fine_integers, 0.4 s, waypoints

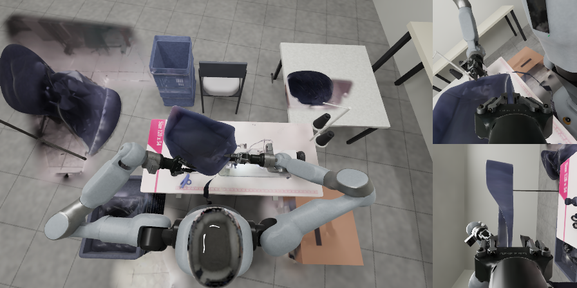R 350 -48 369, 4 100 4, 2 4 -100, 51. L 274 97 399, -2 -81 -58, -78 38 -50, 13. Camera 51 9 1337, 35 -1 -94, 3 -100 2
34991,-4802,36917,-15323,180,-500,5099,27406,9673,39911,10574,-22377,11403,1273

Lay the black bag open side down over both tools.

34860,-4516,36919,-15330,107,-448,0,27388,9682,39871,10569,-22382,11405,0
